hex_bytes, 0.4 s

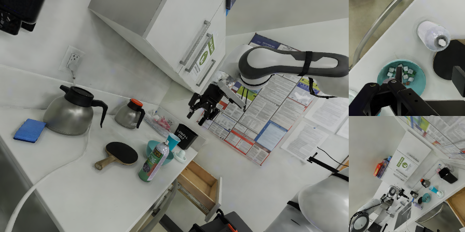R 139 58 583, -4 100 0, -93 -3 -36, 67. Camera 381, 9 15 98, 85 -53 0

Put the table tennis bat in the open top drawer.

79E9AB98083585B8F2406
